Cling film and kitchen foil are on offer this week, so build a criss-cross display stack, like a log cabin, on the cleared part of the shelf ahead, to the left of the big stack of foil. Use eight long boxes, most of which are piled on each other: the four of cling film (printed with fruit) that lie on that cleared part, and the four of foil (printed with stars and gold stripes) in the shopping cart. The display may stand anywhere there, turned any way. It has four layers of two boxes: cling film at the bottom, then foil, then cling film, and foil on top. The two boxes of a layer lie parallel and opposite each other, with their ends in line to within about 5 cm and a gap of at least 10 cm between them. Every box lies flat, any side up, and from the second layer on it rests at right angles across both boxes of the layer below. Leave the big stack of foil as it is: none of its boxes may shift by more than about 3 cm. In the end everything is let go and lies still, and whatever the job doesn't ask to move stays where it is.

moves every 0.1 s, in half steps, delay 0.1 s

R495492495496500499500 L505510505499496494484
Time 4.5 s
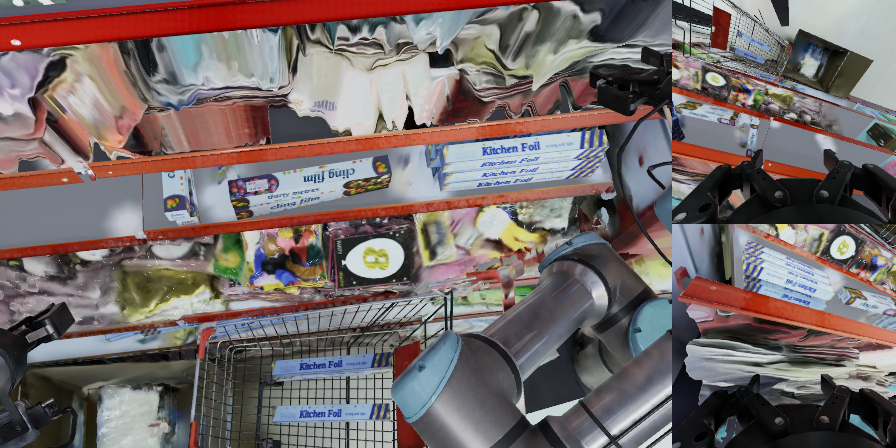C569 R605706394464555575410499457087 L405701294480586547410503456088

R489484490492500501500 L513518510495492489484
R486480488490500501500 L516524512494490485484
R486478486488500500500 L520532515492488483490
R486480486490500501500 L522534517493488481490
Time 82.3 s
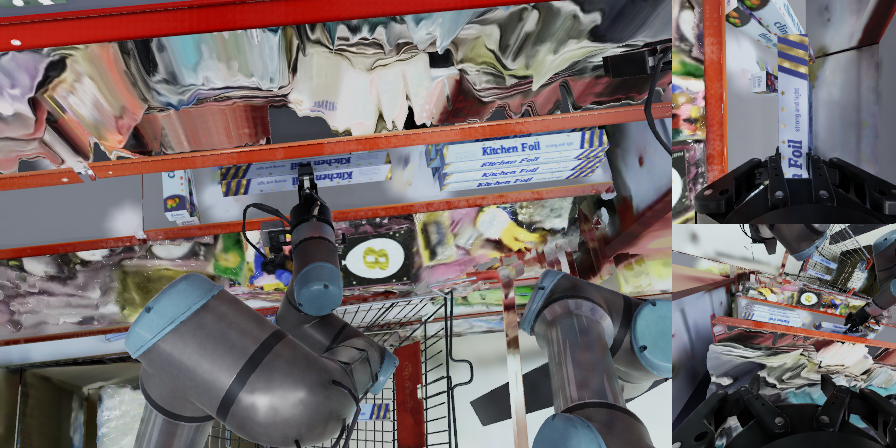C569 R596675374478585548405493468087 L488784389490547588494412546035

L475546616
L482530570
L491518537
L495512518
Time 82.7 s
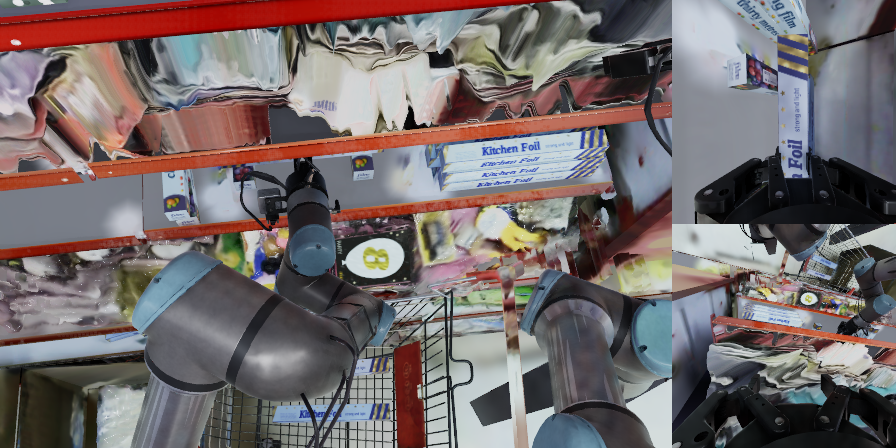C569 R596675374478585548405493468087 L485790405490547588494412546035

L499508508
L500506502
L500506500
L500504500
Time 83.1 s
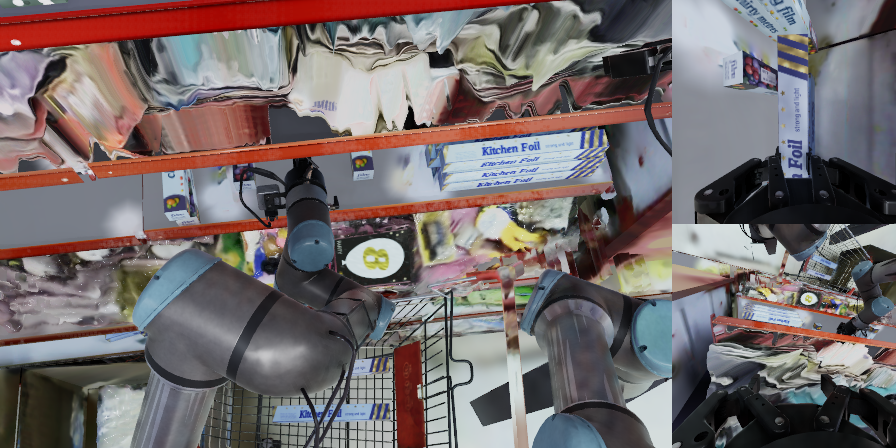C569 R596675374478585548405493468087 L485790406490547588494412547035

hold
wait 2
L500510498
L500522498
L500534498
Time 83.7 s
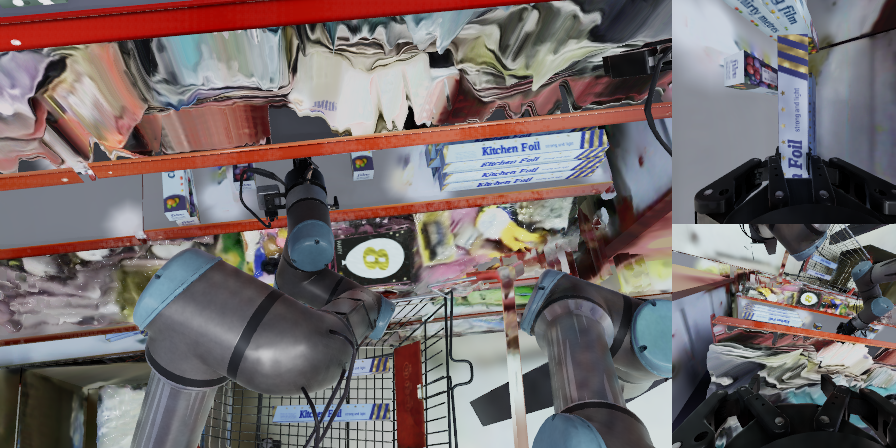C569 R596675374478585548405493468087 L485791406490547588495412547035

L500530500
L500522500
L500512500502500500540
L500506500502500500540
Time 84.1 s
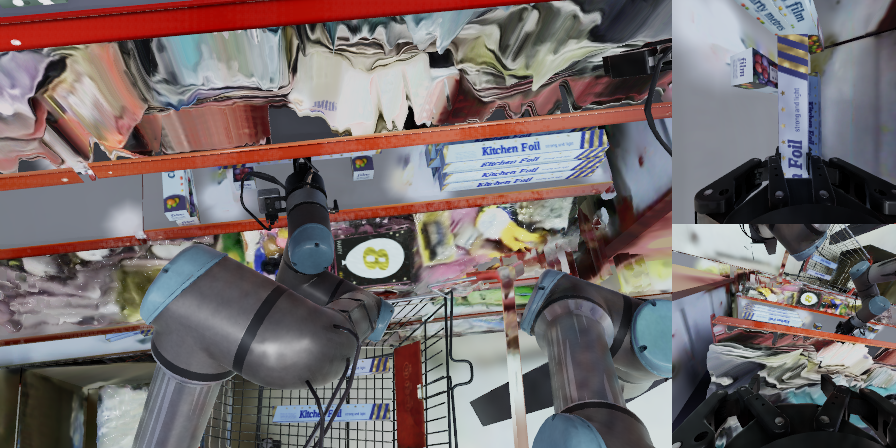C569 R596675374478585548405493468087 L484795406490547588495412547035

L500504500500500500540
L502502500500500500540
L502502500500500500540
L502502500500500500530
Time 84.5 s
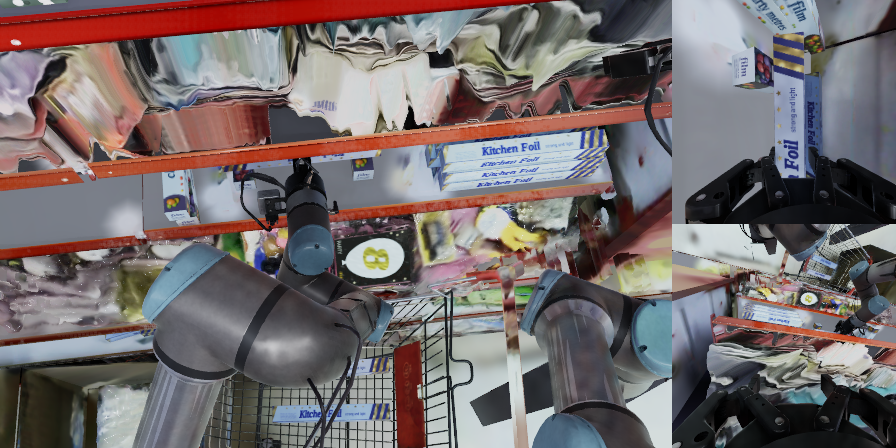C569 R596675374478585548405493468087 L484796406490547588495412547057

L502502500500500500515
L500502500500500500505
L502496488500500500505
L501492478
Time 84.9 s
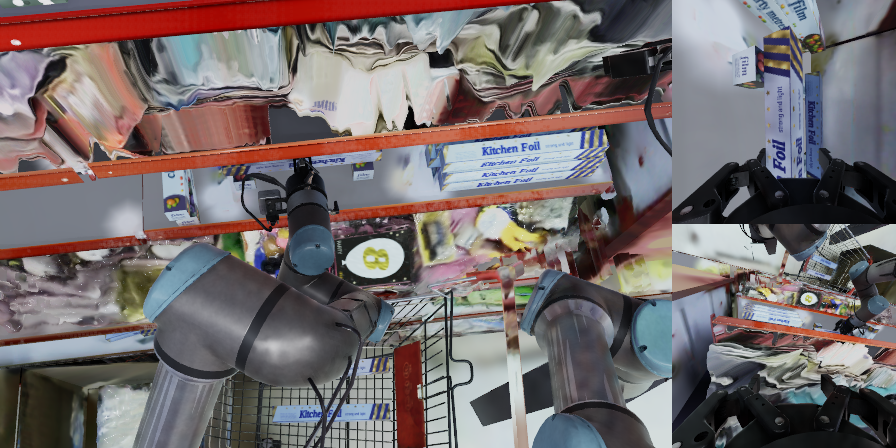C569 R596675374478585548405493468087 L485796406490547588495412547078

L503488466
L503484464
L506460442
L507436420
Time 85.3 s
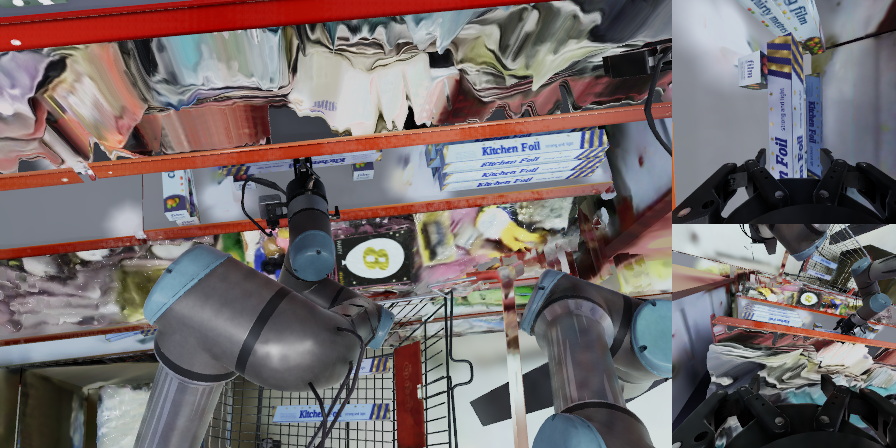C569 R596675374478585548405493468087 L485795403490547588495412547080

L510416402500500500488
L512402391500500500488
L509422412500500500488
L505446438
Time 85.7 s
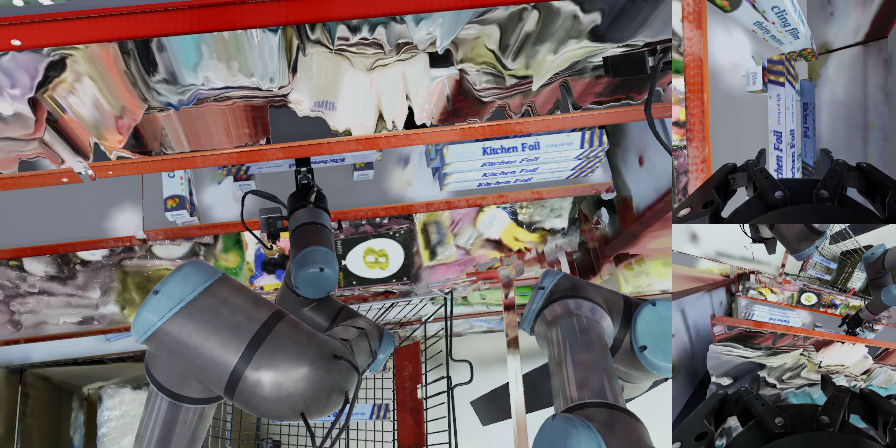C569 R596675374478585548405493468087 L486787392490547588495412547078

L501468464500500500493
L499484482
L499492492
L499494496
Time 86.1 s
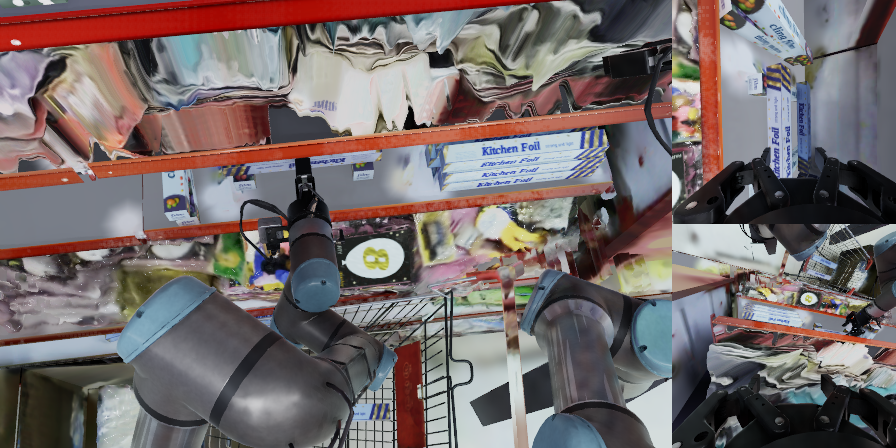C569 R596675374478585548405493468087 L487782387490547588495412547068

L498496498
hold
hold
hold
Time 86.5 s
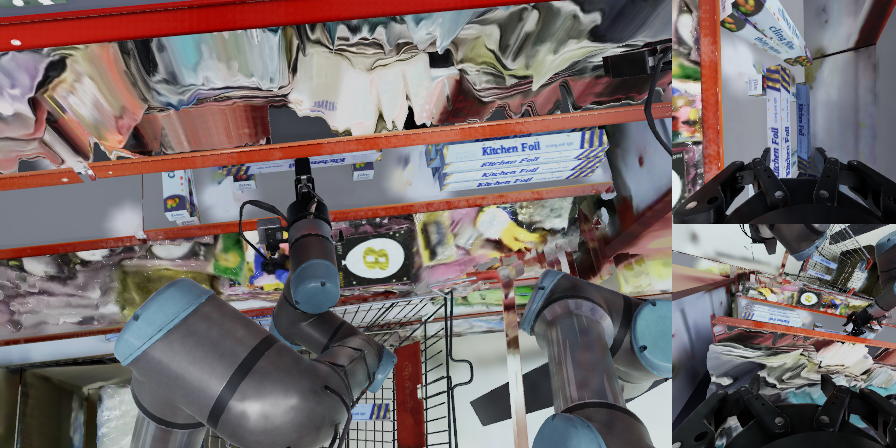C569 R596675374478585548405493468087 L487781386490547588495412547068

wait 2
L498502502500498498500
L488504502499494492500
L471506504501490482500
L453510505500482472500
L432512506499476462500
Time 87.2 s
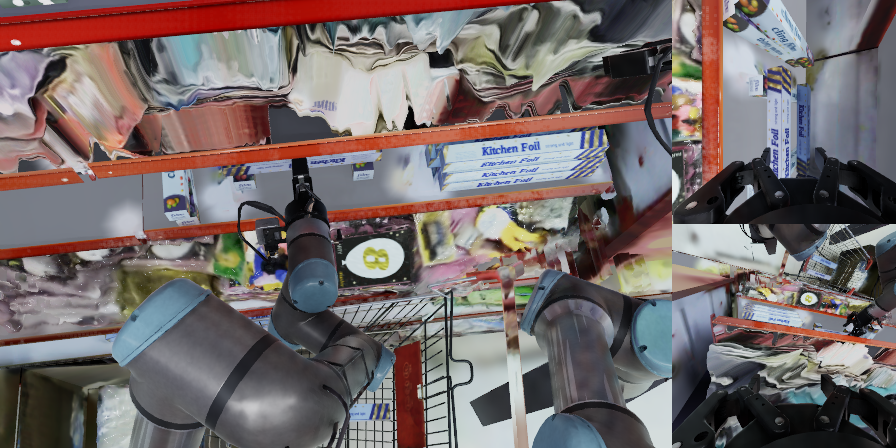C569 R596675374478585548405493468087 L485781387490547587491412547068

L412514506497468449500
L394516505499462439500
L381516501498456431500
L369516497499452425500
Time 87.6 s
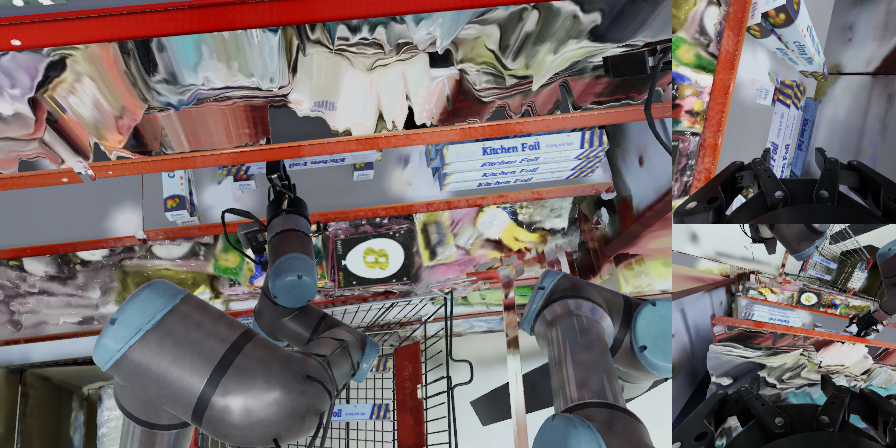C569 R596675374478585548405493468087 L475783387489550586468416545068

L360516492500448419500
L354516487500444415500
L351516483500442413500
L352516477500440413500
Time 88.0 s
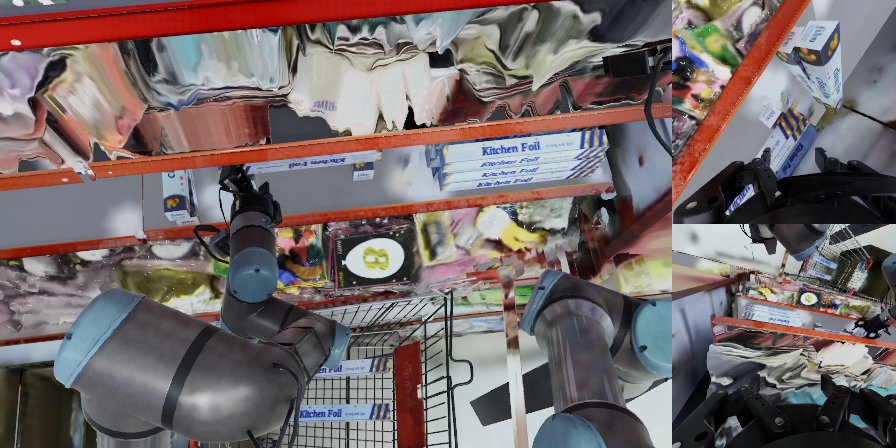C569 R596675374478585548405493468087 L459785387488554583434433534068

L356514473502440415500
L363512470502440417500
L371510467503442422500
L382508467502446428500
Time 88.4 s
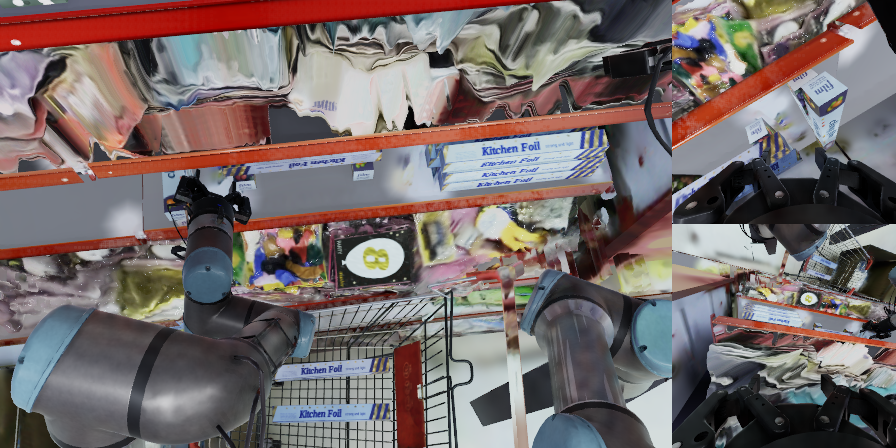C569 R596675374478585548405493468087 L442787384488558580409461514068

L396506467503452436500
L412506469502458444500
L429504474502466456500
L451502479503476468500
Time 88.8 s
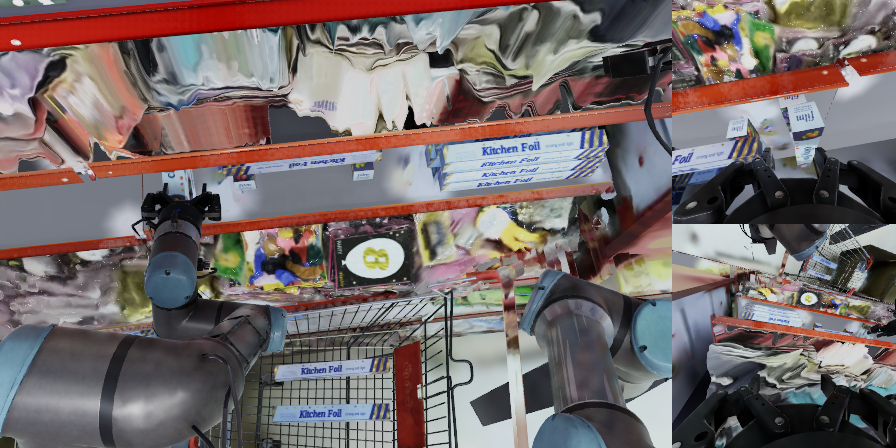C569 R596675374478585548405493468087 L429788380488561578401488493068

L468502485501484480500
L483500491502492488500
L491500495501496494500
L496500497
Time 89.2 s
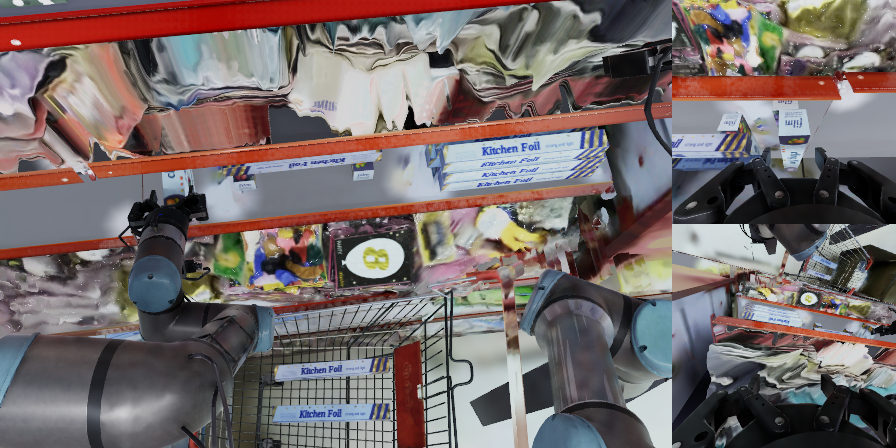C569 R596675374478585548405493468087 L424788379488562578401499485068

hold
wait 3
L499508508
L497516518
L496524526
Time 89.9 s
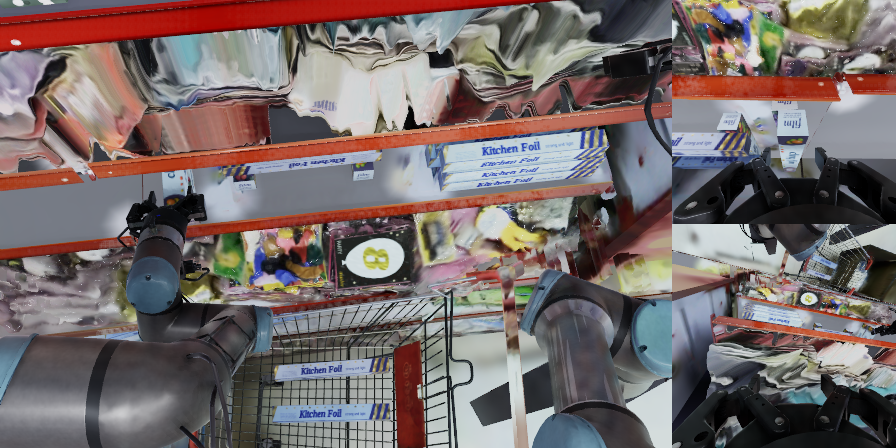C569 R596675374478585548405493468087 L423788378488562578401500485068

L496526526
L497526524
L497524522
L497522520
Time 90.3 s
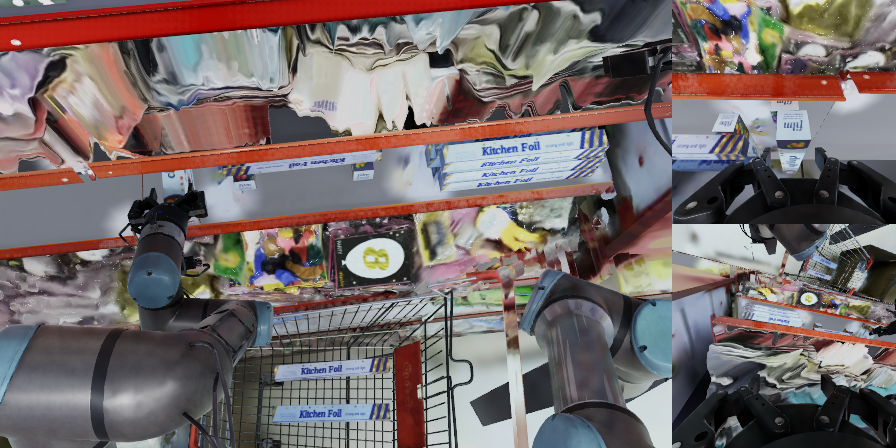C569 R596675374478585548405493468087 L423791381488562578401500485068

L497520518
L497520518
L498520516
L498520516
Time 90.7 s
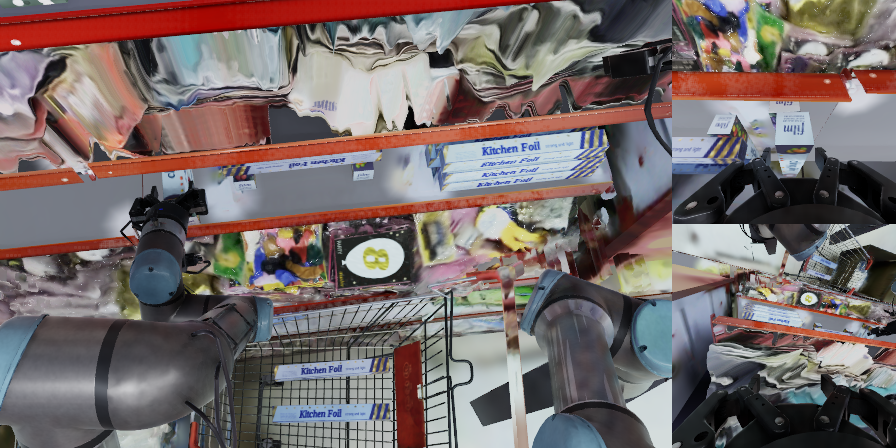C569 R596675374478585548405493468087 L423793383488562578401500485068

L498520516
L497520518
L497520518
L498516514500500500460
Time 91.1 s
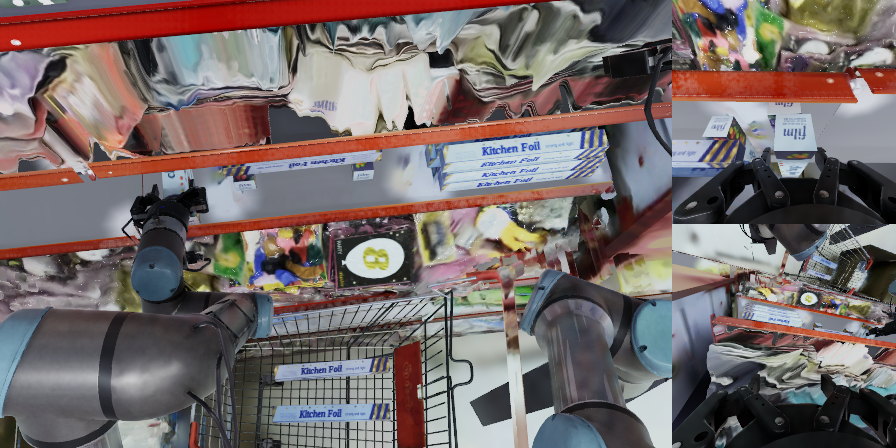C569 R596675374478585548405493468087 L422795385488562578401500485068

L499510510500500500460
L499506506500500500460
L499502504
L500502502500500500460
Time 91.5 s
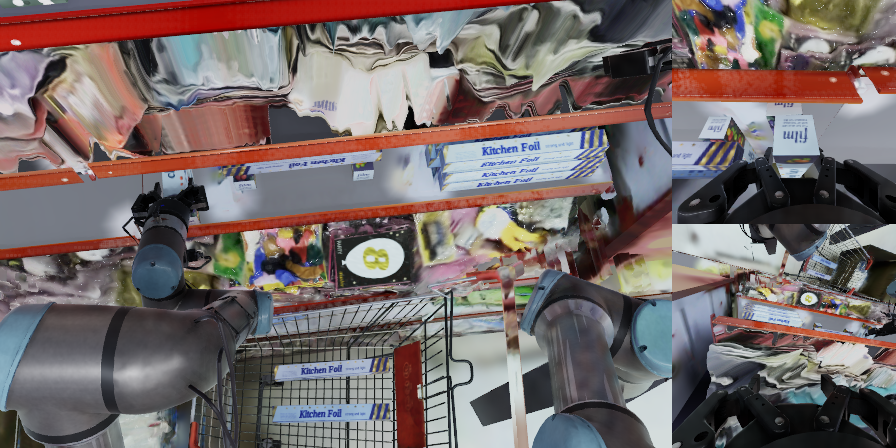C569 R596675374478585548405493468087 L422796386488561578401500485054

L500500502500500500460
L500500502498500500460
L500500502498500500462
L500488502498500500462
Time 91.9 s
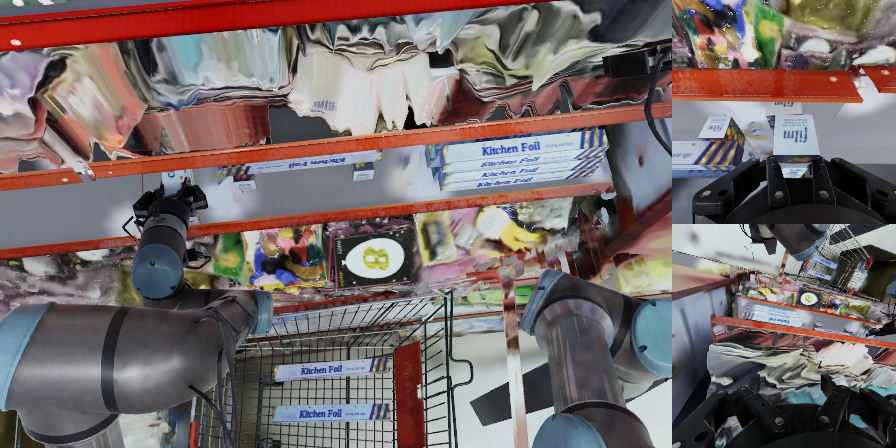C569 R596675374478585548405493468087 L422796387488561578401500485038

L500476500500500500462
L501450492
L502428484
L505410464
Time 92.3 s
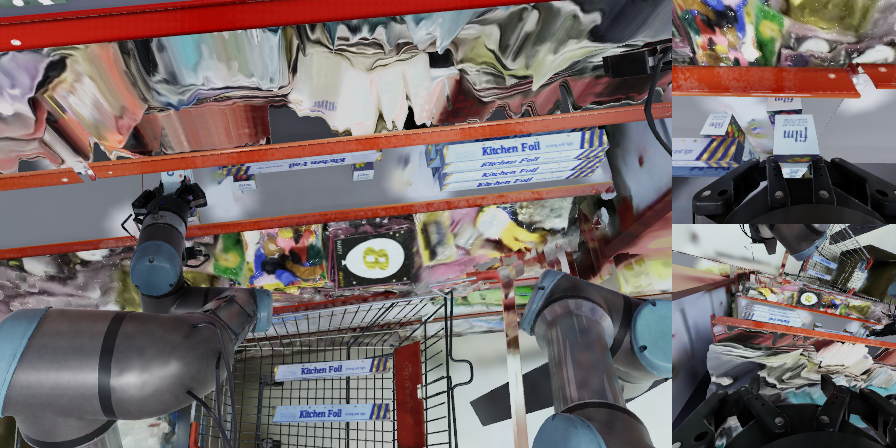C569 R596675374478585548405493468087 L422794387488562578401500485038

L509398449504500501490
L509418455
L507444467
L503468480
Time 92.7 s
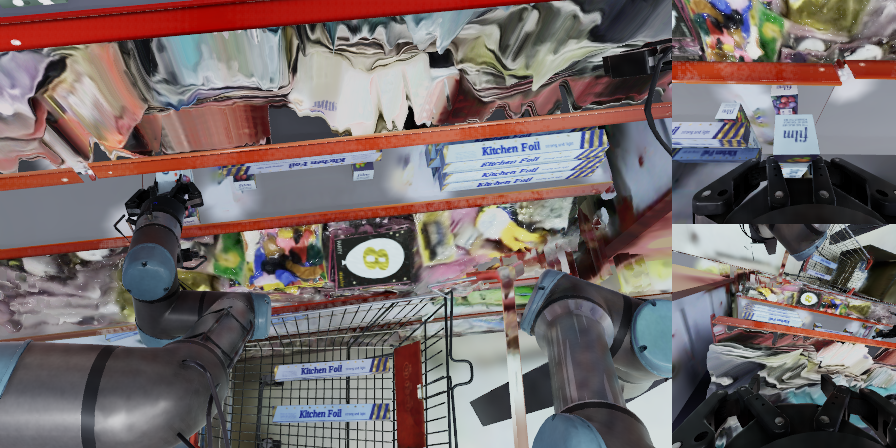C569 R596675374478585548405493468087 L423783382488561578401500485038

L502484488
L501492494
L503496496
L502498498
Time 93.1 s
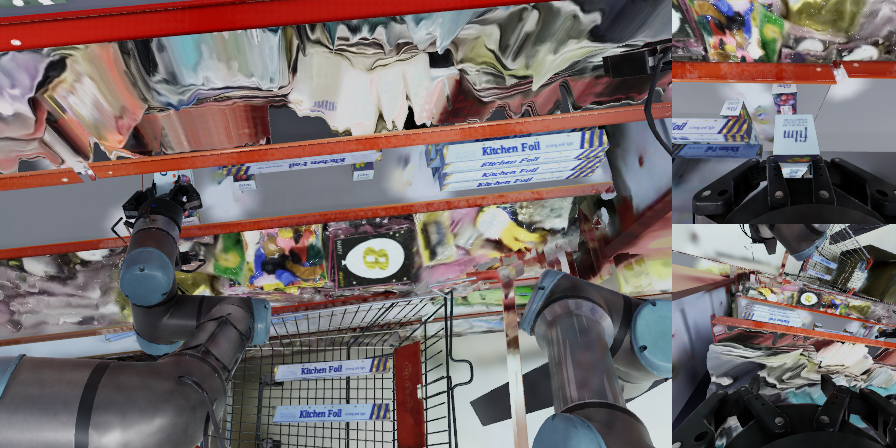C569 R596675374478585548405493468087 L423780380488561579401500485038

hold
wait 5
L517502510
L566506534496500499490
L642512565494500497490
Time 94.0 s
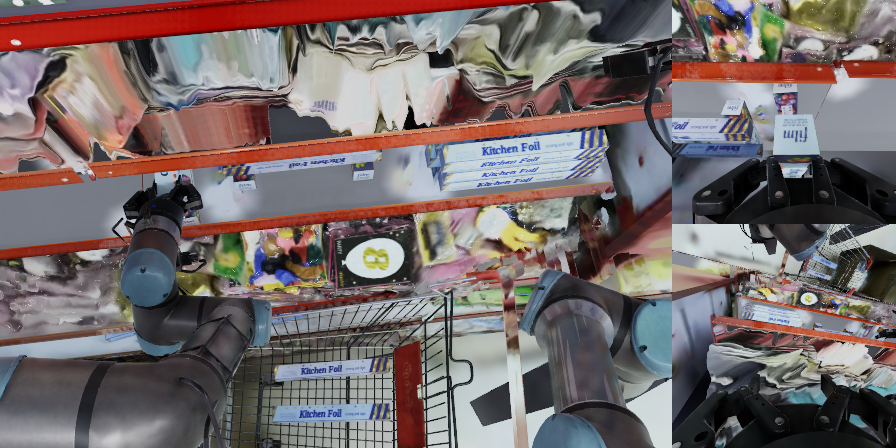C569 R596675374478585548405493468087 L424780380488560579401500485038

L730516590492502497490
L705514576494502497490
L768512577494502499490
L707508552
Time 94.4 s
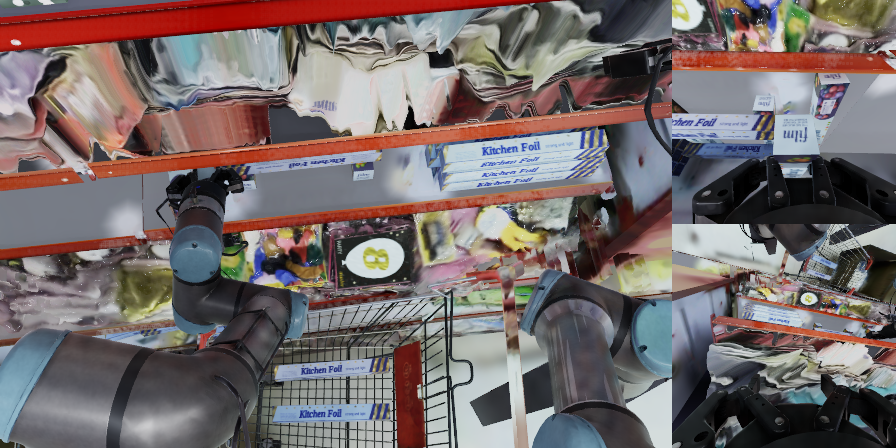C569 R596675374478585548405493468087 L445781389489562577401501485038

L768506549498502502490
L708504532
L764500522502504502490
L703500511
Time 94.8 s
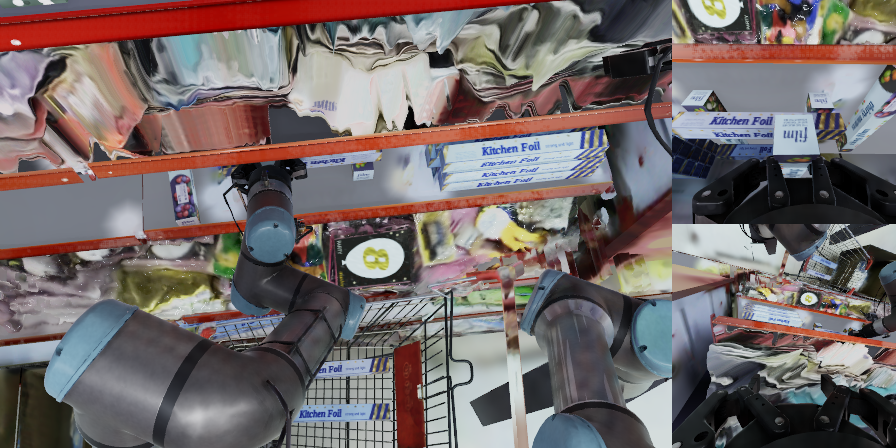C569 R596675374478585548405493468087 L473782395490563577401501486038

L740496500504504503490
L742492488504504501490
L717492483504504501490
L658494484
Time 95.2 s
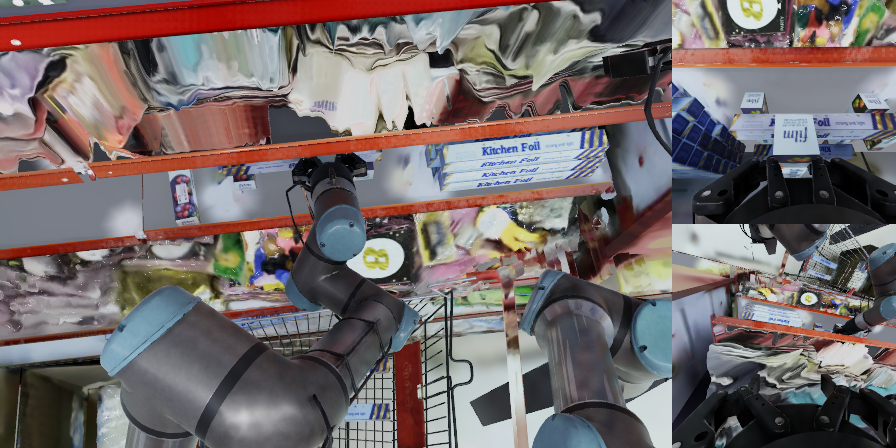C569 R596675374478585548405493468087 L501781396490562578401500487038

L599496488
L552498491
L525500496
L510502497
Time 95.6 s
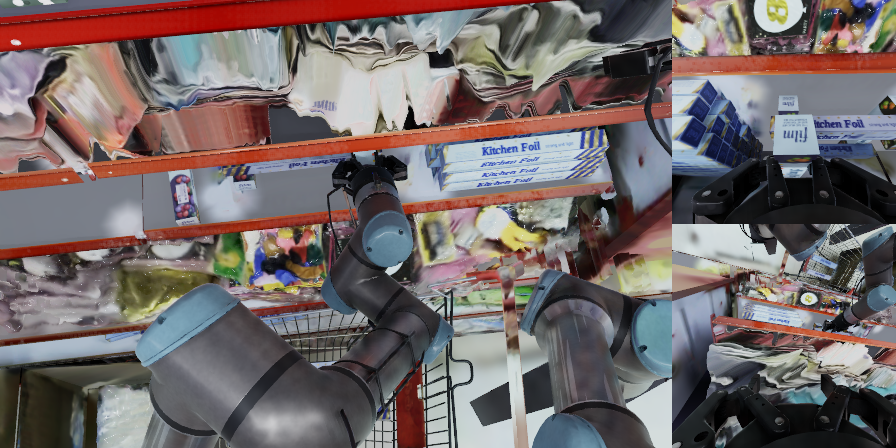C569 R596675374478585548405493468087 L516781395491561579401501489038

L504502499
hold
hold
hold
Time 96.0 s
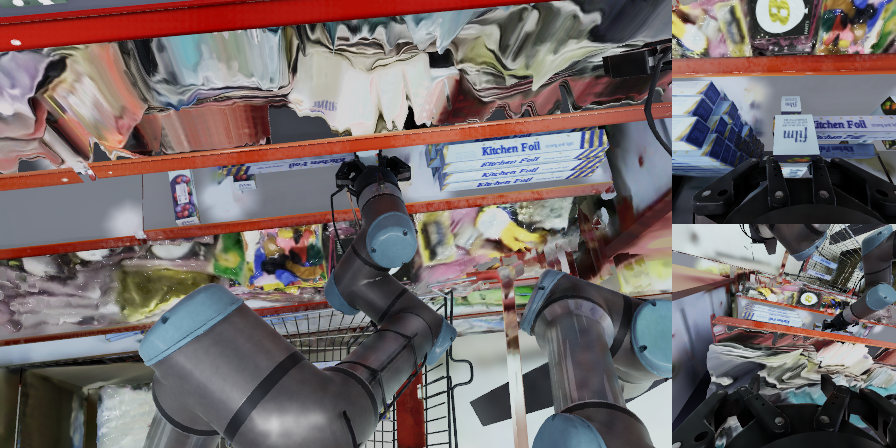C569 R596675374478585548405493468087 L517781394491561578401500489038

L497510508
L496518516
L497526524
L496532528
L496532528
L497524522
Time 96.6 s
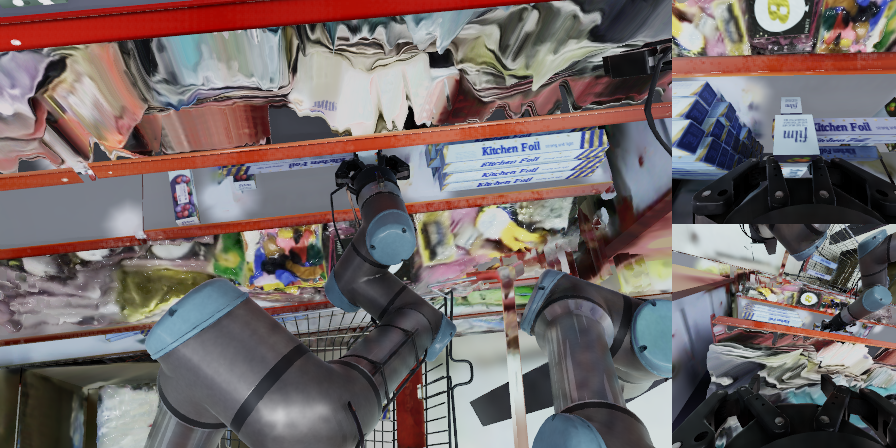C569 R596675374478585548405493468087 L517784397491561578401500489038

L496516516
L497508510500500500532
L497502506500500500532
L498500502500500500532
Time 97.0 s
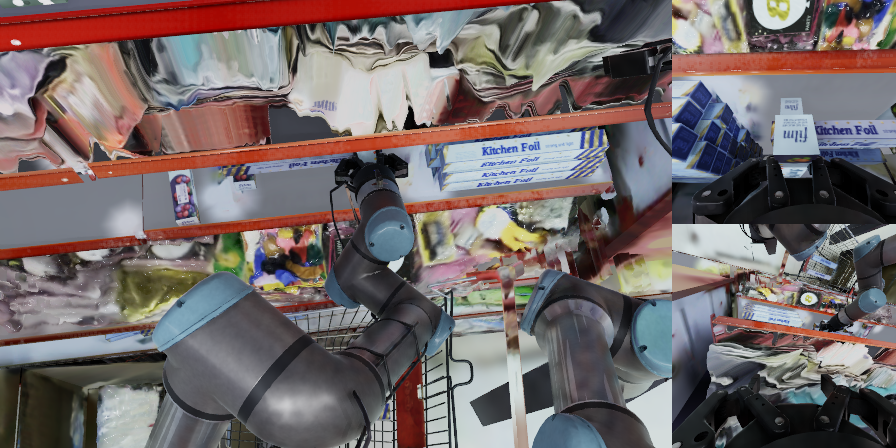C569 R596675374478585548405493468087 L517786399491561578401500489038

L500498502500500500532
L500498500500500500532
L500498500500500500518
L502488486
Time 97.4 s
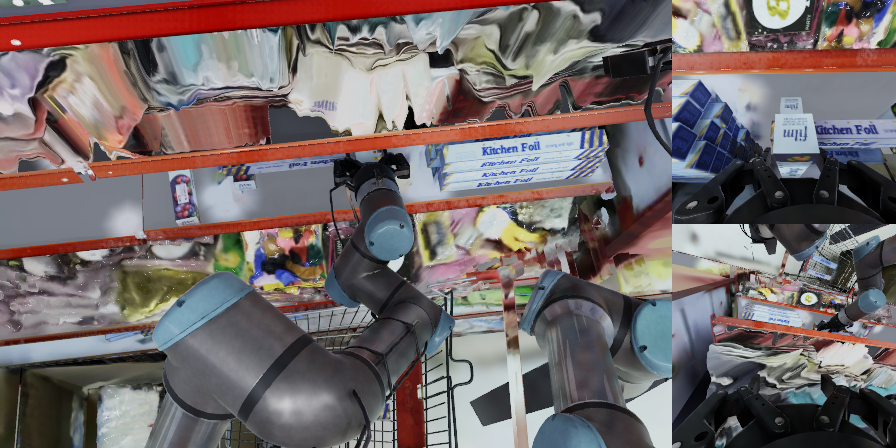C569 R596675374478585548405493468087 L517786399491561578401500488069

L502480472
L506460444
L509442423
L512426403
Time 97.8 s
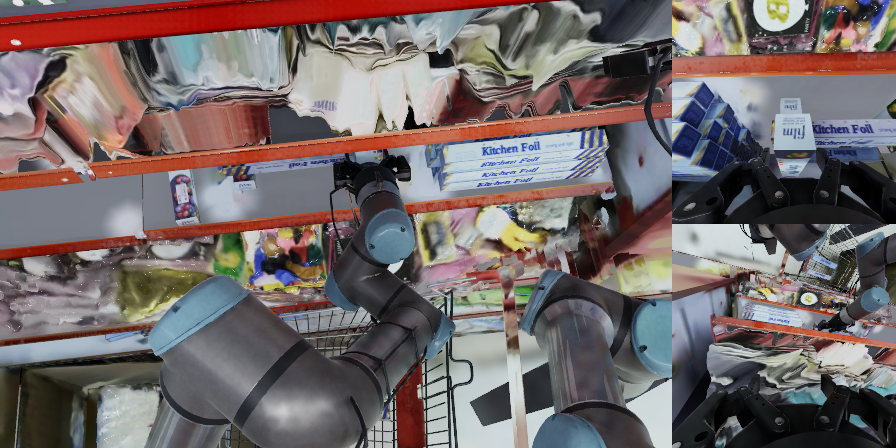C569 R596675374478585548405493468087 L517784396491562578401500489070

L512416391
L509432412
L507452438
L503474464
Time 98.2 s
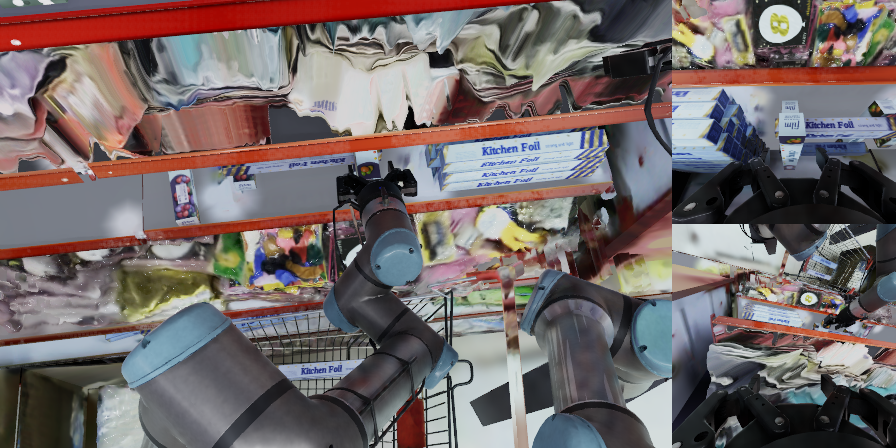C569 R596675374478585548405493468087 L518775385491562578401500489070

L503486480
L501494490
L501496494
hold
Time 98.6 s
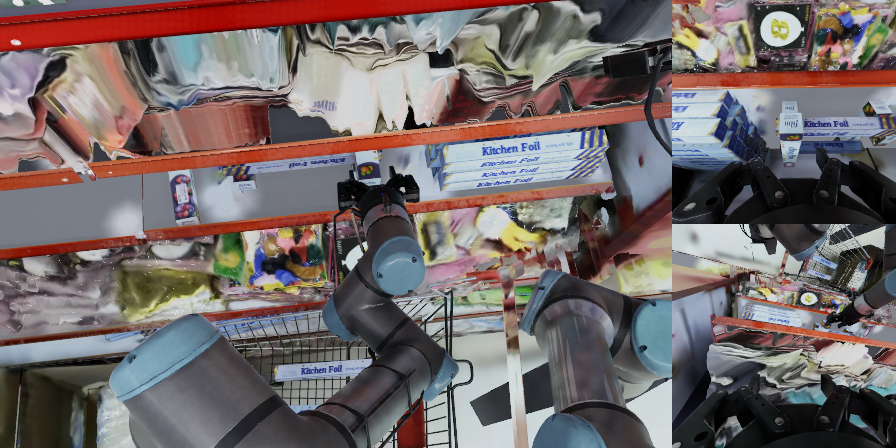C569 R596675374478585548405493468087 L519773381491562578401500489070

hold
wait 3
L479508507
L420528521498496500500
L335554535496494499500
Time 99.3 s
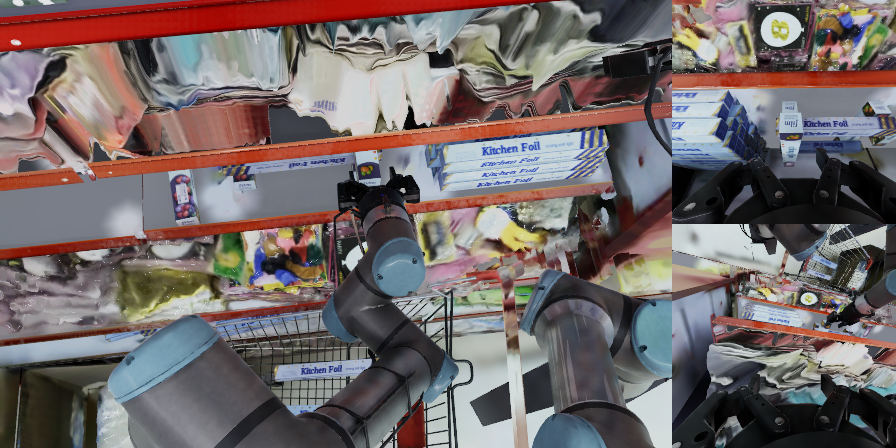C569 R596675374478585548405493468087 L518773381491561578401500488070

L242582540494490499500
L273572532494492499500
L215582517496490499500
L285560505498492500500
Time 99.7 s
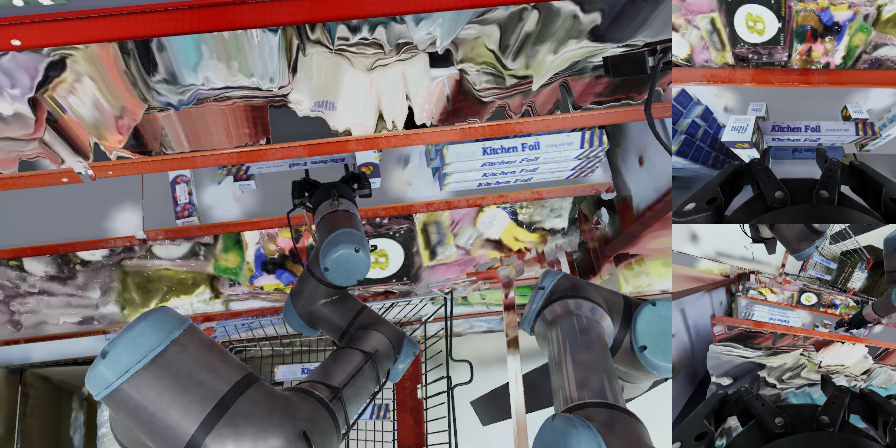C569 R596675374478585548405493468087 L494780386489563577401501485070

L233568488498490500500
L296550485500494500500
L253556464500492500500
L235554444504492503500
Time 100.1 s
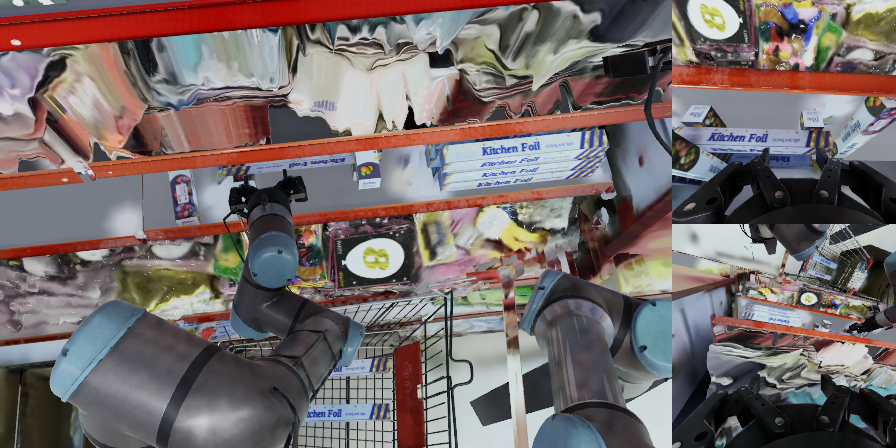C569 R596675374478585548405493468087 L465787386486564576402501481070

L285544449502494502500
L295538438504494503500
L342528445504496503500
L389520458
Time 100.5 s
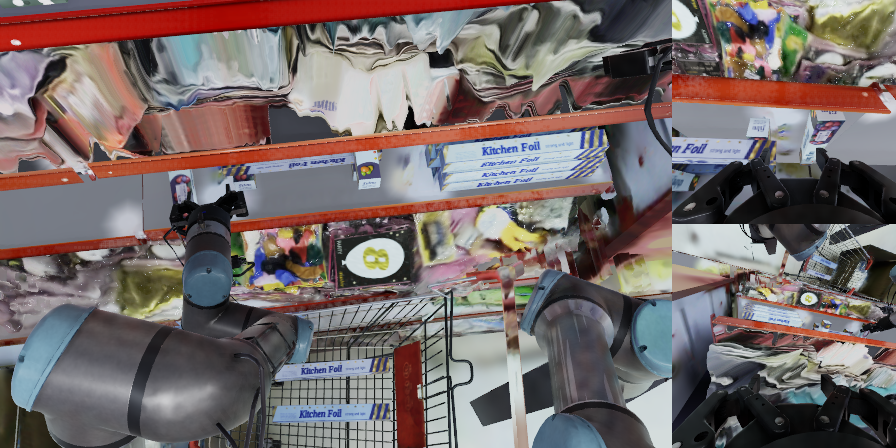C569 R596675374478585548405493468087 L438793380483563576402500479070

L431514472
L464508485
L483506491
L492504497
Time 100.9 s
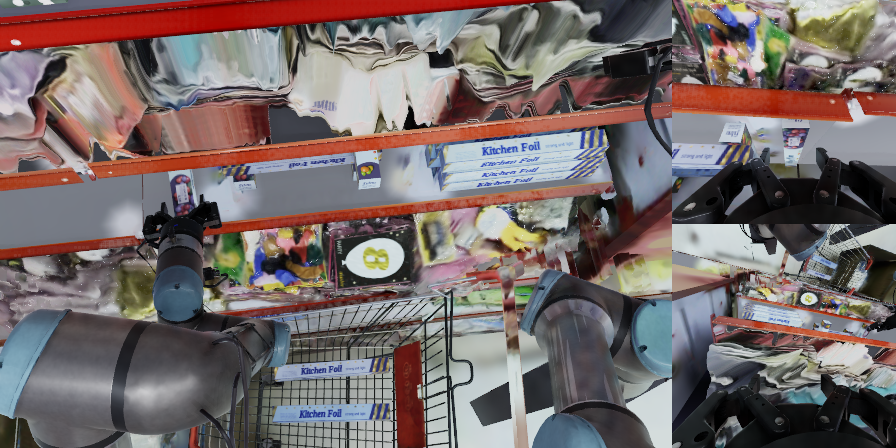C569 R596675374478585548405493468087 L427794376482562577403500478070

L496504497
hold
hold
hold
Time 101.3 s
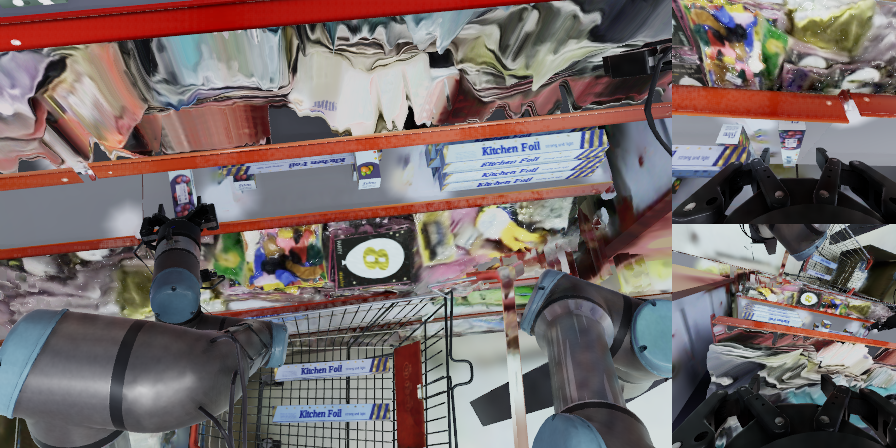C569 R596675374478585548405493468087 L426795375482562577403500478070

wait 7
L497506510
L495516518
L495526523
L492532527
L492536529
L492538529
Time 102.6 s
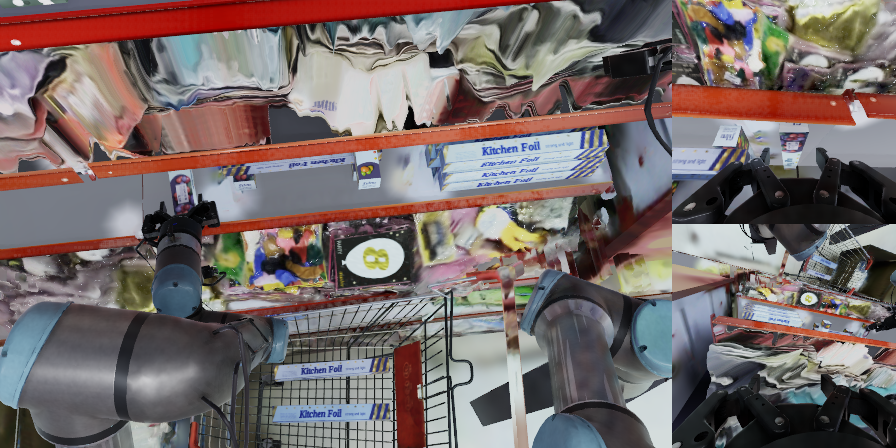C569 R596675374478585548405493468087 L426797378482562577403500478070

L492536527
L492532525
L493526521
L493524517
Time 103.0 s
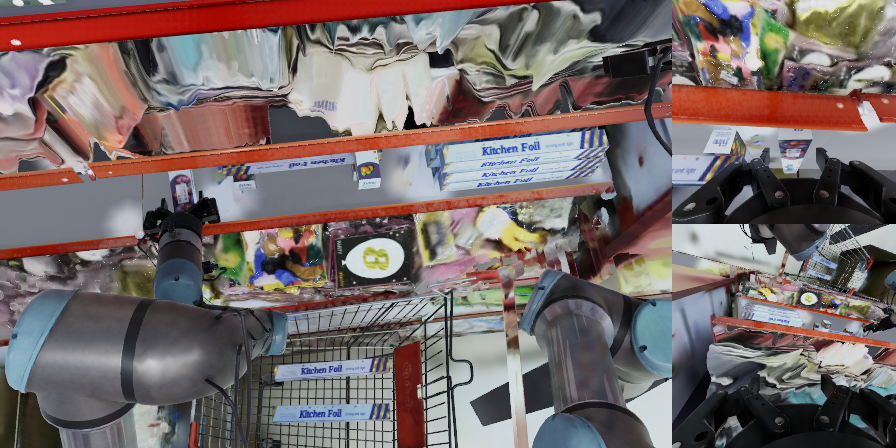C569 R596675374478585548405493468087 L425801381482562577403500478070

L496522516
L496520516
L496520516
L496520516
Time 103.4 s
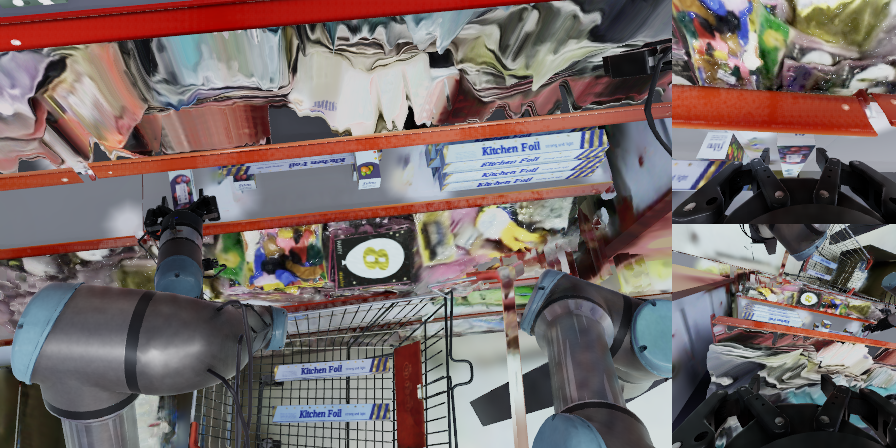C569 R596675374478585548405493468087 L425804383482562577403500478070

L496520516
L496520516
L494520515
L494514511500500500460
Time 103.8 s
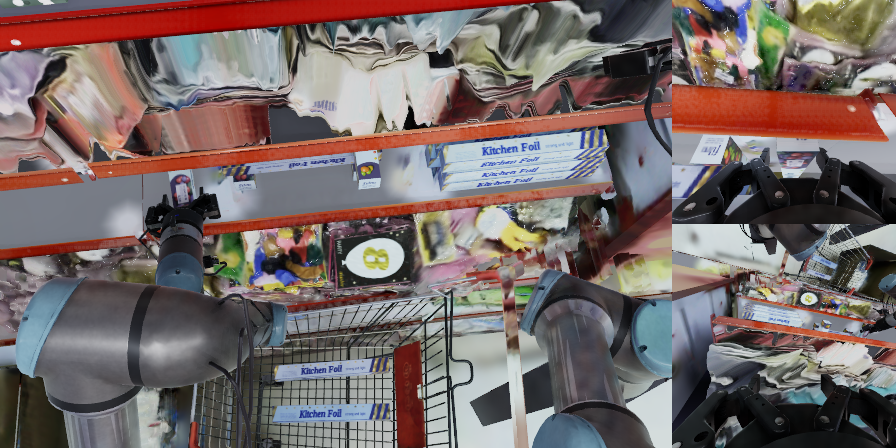C569 R596675374478585548405493468087 L425806385482562577403500478070

L497510508500500500460
L497506504500500500460
L498502502
L498500500500500500460
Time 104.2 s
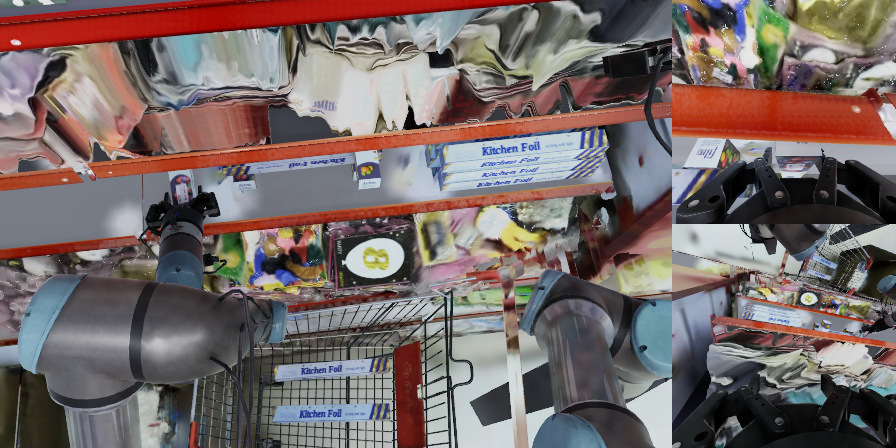C569 R596675374478585548405493468087 L424807387482562577403500478056

L498500500500500500460
L498500500498500500461
L498500500498500500462
L498478498498500500462
